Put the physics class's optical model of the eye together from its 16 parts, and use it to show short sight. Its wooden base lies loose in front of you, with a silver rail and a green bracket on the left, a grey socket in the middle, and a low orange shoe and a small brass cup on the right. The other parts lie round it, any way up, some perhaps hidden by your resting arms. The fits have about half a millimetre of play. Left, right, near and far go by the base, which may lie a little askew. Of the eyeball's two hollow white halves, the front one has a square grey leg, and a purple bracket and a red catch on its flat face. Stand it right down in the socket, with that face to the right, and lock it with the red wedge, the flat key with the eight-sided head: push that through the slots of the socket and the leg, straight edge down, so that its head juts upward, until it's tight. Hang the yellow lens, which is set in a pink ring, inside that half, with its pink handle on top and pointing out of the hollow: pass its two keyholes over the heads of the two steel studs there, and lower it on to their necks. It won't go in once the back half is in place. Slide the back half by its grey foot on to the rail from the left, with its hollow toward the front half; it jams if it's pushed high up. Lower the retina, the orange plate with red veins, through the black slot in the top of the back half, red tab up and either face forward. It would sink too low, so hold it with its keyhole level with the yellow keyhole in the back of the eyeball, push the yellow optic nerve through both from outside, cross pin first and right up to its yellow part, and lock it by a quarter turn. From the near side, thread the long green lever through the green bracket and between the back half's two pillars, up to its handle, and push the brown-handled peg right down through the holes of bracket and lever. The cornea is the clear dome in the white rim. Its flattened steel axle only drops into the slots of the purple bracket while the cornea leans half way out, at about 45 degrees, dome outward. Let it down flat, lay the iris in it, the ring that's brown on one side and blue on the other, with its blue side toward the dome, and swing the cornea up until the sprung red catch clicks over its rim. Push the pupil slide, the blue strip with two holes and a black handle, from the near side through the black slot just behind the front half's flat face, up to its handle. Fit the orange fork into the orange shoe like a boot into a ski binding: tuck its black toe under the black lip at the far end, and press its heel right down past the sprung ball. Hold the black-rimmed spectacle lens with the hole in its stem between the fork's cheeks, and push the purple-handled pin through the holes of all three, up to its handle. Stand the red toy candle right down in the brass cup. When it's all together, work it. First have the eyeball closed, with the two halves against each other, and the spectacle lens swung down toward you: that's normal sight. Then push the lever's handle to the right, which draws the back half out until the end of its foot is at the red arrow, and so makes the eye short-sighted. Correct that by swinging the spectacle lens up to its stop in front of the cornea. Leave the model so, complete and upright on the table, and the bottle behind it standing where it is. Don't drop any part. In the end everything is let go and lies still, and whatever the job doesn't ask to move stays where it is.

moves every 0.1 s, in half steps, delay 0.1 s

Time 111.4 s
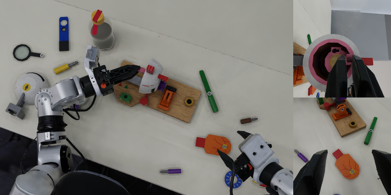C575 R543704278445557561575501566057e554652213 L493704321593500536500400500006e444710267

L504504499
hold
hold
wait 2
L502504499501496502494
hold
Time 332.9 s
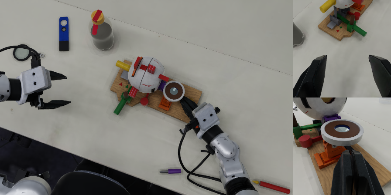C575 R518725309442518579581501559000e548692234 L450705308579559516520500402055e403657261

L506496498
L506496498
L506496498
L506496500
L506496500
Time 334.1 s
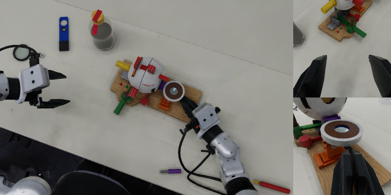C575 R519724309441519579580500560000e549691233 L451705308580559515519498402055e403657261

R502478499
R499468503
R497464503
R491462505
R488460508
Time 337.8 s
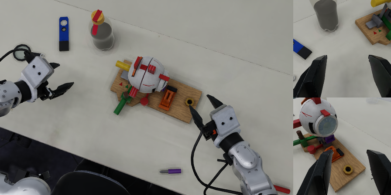C575 R531706300453531582587502549055e557669222 L447713321562558553565501424052e404657264

R566482464490514495500 L492514524501472497500
R570484463490514495500 L490516525502470499500
R568486465492516494500 L491514522502472499500
R567486468492516494500 L488516527500466500494
R569486467492516494500 L486520532500462500494
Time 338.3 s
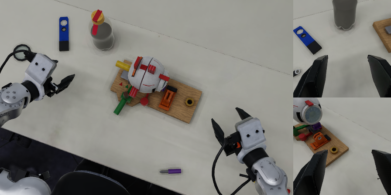C575 R544702291463540584592502540056e556658215 L446717327547557567581501442048e407659269

R549492476494510496500 L485522535502458499500
R530498489497508497500 L483520536504456499500
R515504495 L482518538504456499500
R515504495 L482516540504456499500
R515504495 L480514541504454499500e518530528
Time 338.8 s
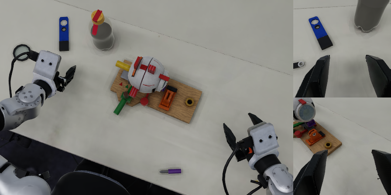C575 R547701289465541584592501538056e555655214 L445722332528557577594500465046e410662276

R515506495 L482512538504456499500e516532522
R513504495 L488500532506470498500
R508502497 L495492534508476499500
R504500499 L488498527506478500500
L490502525504478501500
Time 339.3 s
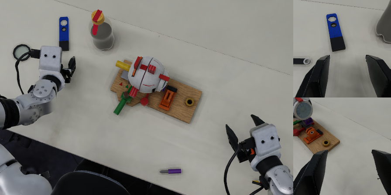C575 R549702289466543584593501537056e555655214 L443726338508557582600500490046e414668280

L486500522504480501500
L488500521504480501500e503524503
L488502519504482501500e502528499
L494494525505484502500
L502482525509490501500
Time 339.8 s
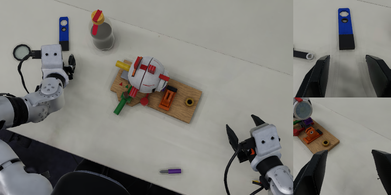C575 R549702289467543584593501537056e555655214 L441729341497557582600500504046e416672282

L499488515505494502500
L497488510
L498490507e494504496
L498490507e494504496
L499488509
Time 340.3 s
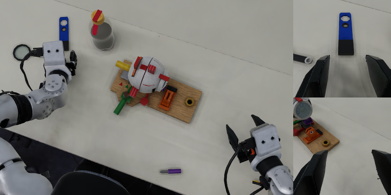C575 R549702289467543584593501537056e555655214 L441729341495557582600500506046e417673282

L496488508
L496496501
hold
hold
hold
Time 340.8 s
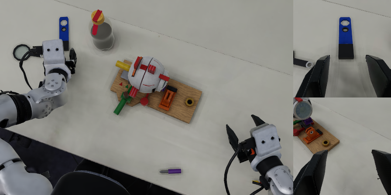C575 R549702289467543584593501537056e555655214 L441727343495555584600501506046e417673282

hold
hold
L498512511502500499500
L496520518
L497520522
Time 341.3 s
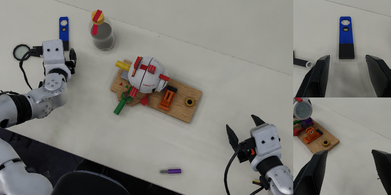C575 R549702289467543584593501537056e555655214 L440729344494555584600501506046e417675282

L500516519504500499500
L499518515e504532494
L500518513e501534491
L503508516
L509498518
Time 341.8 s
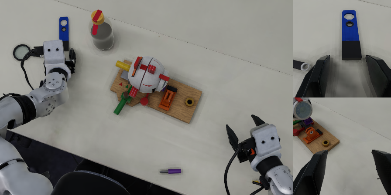C575 R549702289467543584593501537056e555655214 L440734347494554584600501507046e418680282

L505506513
L503512509
L503512508e504522494
L503508503499500498488e499518492
L505502502499500498488
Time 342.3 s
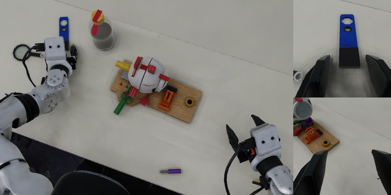C575 R549702289467543584593501537056e555655214 L440735349495553585600500506042e419682282

L506502500498502501492
L504502499
L504504499
L504504499
hold
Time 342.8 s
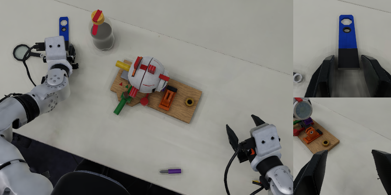C575 R549702289467543584593501537056e555655214 L440735349495553585600500506034e419684281

L501502497500500500466
L501502497500500500466
L499502498500500500474
L497502499500498500475
L499502498500500500475
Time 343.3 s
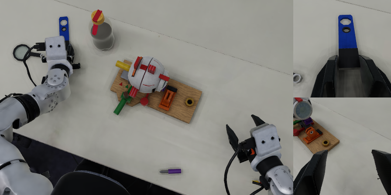C575 R549702289467543584593501537056e555655214 L440735349495552585600500506026e419684281

hold
hold
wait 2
L497488499
L497472499
L505458490498500494490
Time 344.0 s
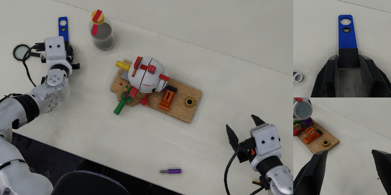C575 R549702289467543584593501537056e555655214 L439734348494554584600501506026e417682280

L514446486499502485490
L529452467498506471490
L540460450499508462490e459488461
L546466439499510454490e459496455
L553458441502510451490
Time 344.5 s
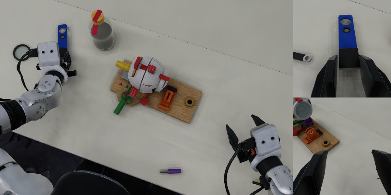C575 R549702289467543584593501537056e555655214 L442731337505560580599485504026e411678276

L555444451507510449490
L552456443503510448490
L548462438502510451490
L546462437500510451490
L546462437500510451490
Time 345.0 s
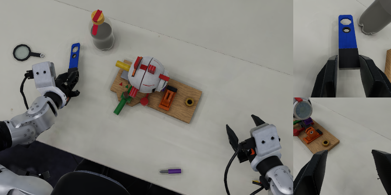C575 R549702289467543584593501537056e555655214 L451725323531555578588453498026e405675267

L544464438500510451490e482494466
L546464437500510451490
L545458442502510453490
L547456441502510453490
L544460438502510451490
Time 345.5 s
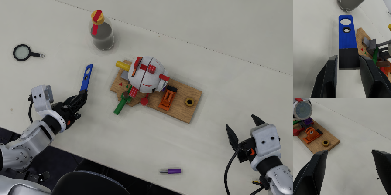C575 R549702289467543584593501537056e555655214 L458721307552545573568427496026e401675260

L543464434500510451490
L541470430496510453490
L541470428496512453490e491526456
L540472427496512453490e493530450
L541468428499512454490
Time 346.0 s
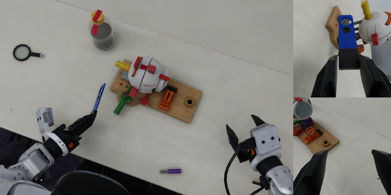C575 R549702289467543584593501537056e555655214 L466717292568528567540408498026e400678253

L544464432503512454490
L541472424497512455490
L539476423495512455490
L549480447493512462490
L561484468495510468490
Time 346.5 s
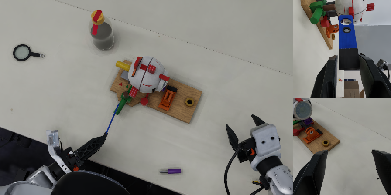C575 R549702289467543584593501537056e555655214 L474712279578505562509400496026e401686244

L565488498495506480490e531562485
L555496512495504493490e531554491
L543496521
L534496520
L528496513
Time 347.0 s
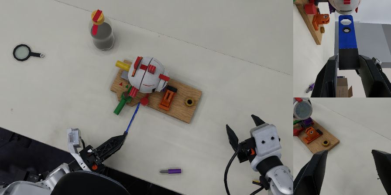C575 R549702289467543584593501537056e555655214 L486711282580499560502400497026e407697243

L522496507
L517494507
L515494505
L515492507e514516493
L515494507e514516491
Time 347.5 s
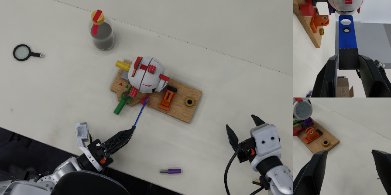C575 R549702289467543584593501537056e555655214 L489711285580500560503400497026e410700245

L513492508
L512492504
L509490501
L506492498
L503492497
